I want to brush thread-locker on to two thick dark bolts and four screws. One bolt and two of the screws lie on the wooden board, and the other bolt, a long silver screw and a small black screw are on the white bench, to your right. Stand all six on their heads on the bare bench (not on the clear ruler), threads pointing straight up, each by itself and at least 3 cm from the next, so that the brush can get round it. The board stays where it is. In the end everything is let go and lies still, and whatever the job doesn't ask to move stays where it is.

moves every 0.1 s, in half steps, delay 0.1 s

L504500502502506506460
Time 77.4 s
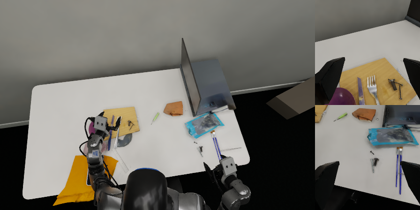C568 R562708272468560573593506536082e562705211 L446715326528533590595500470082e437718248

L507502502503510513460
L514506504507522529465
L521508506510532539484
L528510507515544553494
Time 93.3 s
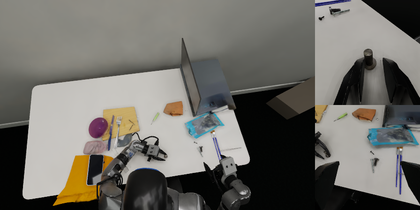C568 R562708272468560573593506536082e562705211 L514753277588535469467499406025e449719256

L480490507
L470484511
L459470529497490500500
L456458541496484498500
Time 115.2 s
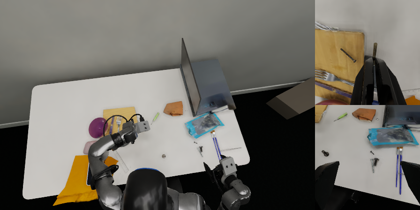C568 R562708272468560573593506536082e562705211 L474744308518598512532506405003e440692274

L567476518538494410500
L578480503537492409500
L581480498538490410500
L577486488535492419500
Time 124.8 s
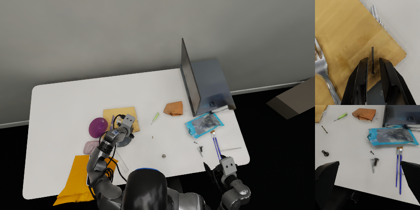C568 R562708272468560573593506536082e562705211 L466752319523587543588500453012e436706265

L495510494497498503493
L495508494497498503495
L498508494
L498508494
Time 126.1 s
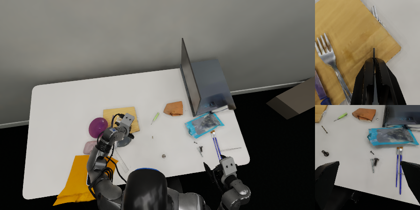C568 R562708272468560573593506536082e562705211 L465746317520590539589501453002e436704266

L502484511504498496500
L504486510504498496500
L504486510504498496500
L504486510504498496500
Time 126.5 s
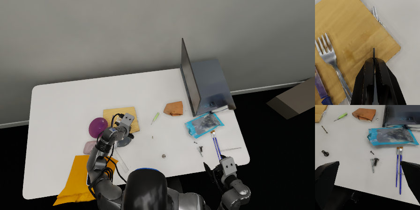C568 R562708272468560573593506536082e562705211 L465746317520590540589501454002e436704266

L504488510
L504488510
L504488510
L502488509
L504488510
L504488510
L504488510
L500482500506508498500
L496476490507516496500
L499470469509538498500
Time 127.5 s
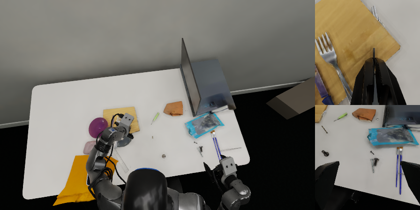C568 R562708272468560573593506536082e562705211 L464745316521589539588500452002e435703265

L506466455509554495500
L520474445510574496500
L539484439509586495500
L563508444506590495500
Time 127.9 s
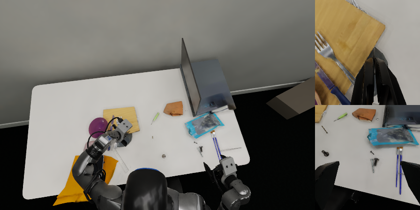C568 R562708272468560573593506536082e562705211 L464742305537588529562500422002e426696261

L577526454502590496500
L573538471500576497500
L556546482501560499500
L533542495503536500500
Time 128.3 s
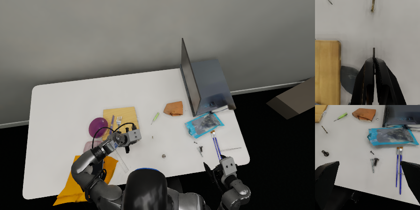C568 R562708272468560573593506536082e562705211 L477748297548587506519497402002e427696262

L518532503504520499500
L506520510506506500500
L504514510
L501508510
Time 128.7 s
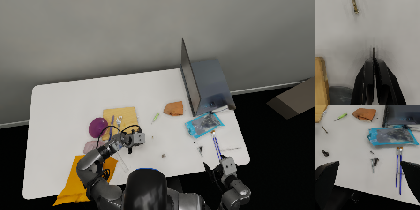C568 R562708272468560573593506536082e562705211 L479754296548588502510497401002e430698264

L502504511
L502502511
L501502510
L499502508
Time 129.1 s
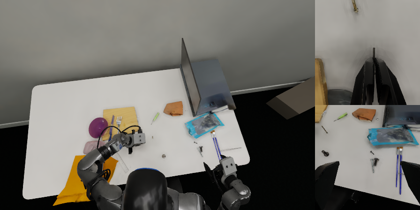C568 R562708272468560573593506536082e562705211 L480755296549587503510498400002e430699264

L500502506
L500502506
L500502506
L500502506
L500502506
L500502506
L500502506
L500502506
L500502506
L500502506
L500502506
L500502506
L500502506501498499515
L500502506501498499515
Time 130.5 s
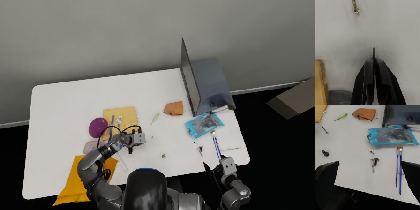C568 R562708272468560573593506536082e562705211 L480755296549587502509498400007e430699264

L498502507503498500510
L495502507
L495502507
L495502507
L494502508
L494500508
L495498507501496504500
L494496508500496521500
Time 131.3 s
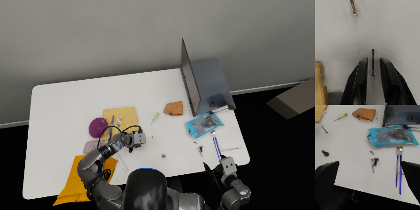C568 R562708272468560573593506536082e562705211 L480755296550587502509498400016e431699265

L494494508499498535500
L490496504496498556500
L490496501494500569500
L484498500494498580500
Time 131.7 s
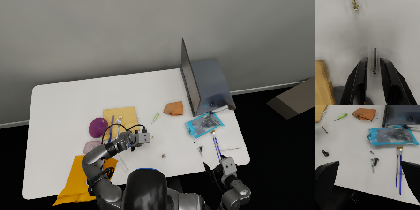C568 R562708272468560573593506536082e562705211 L481754296527596501508498400016e438697270

L473502503495494588500
L470502505495492585500
L468498509498492579500
L471500512500492561500
